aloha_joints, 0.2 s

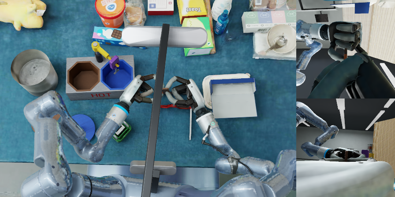R joints 24 -105 19 -83 -94 59 54, 353 -22 194, -10 93 36, 99 8 7, 4, tips -11 106 105, -27 117 131, -31 81 85, -49 78 81, -63 79 64. L joints -66 -103 6 -105 45 95 -32, 352 -12 191, 2 -98 18, 100 3 3, 20, tips 15 100 115, 35 121 134, 29 80 71, 47 78 67, 63 84 55. Camera -44 -4 1356, 30 3 -95, 10 -99 0
[-1.150, -1.791, 0.105, -1.831, 0.786, 1.663, -0.551, 0.21, 0.015, 0.100, 0.115, 0.035, 0.121, 0.134, 0.029, 0.080, 0.071, 0.047, 0.078, 0.067, 0.063, 0.084, 0.055, 0.414, -1.833, 0.339, -1.454, -1.641, 1.025, 0.946, 0.04, -0.011, 0.106, 0.105, -0.027, 0.117, 0.131, -0.031, 0.081, 0.085, -0.049, 0.078, 0.081, -0.063, 0.079, 0.064]

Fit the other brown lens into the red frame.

[-1.150, -1.791, 0.105, -1.831, 0.786, 1.663, -0.551, 0.27, 0.015, 0.100, 0.114, 0.035, 0.120, 0.133, 0.029, 0.080, 0.071, 0.047, 0.078, 0.067, 0.063, 0.084, 0.055, 0.399, -1.766, 0.326, -1.474, -1.650, 1.028, 0.980, 0.00, -0.011, 0.106, 0.105, -0.027, 0.117, 0.131, -0.031, 0.081, 0.085, -0.049, 0.078, 0.081, -0.063, 0.079, 0.064]
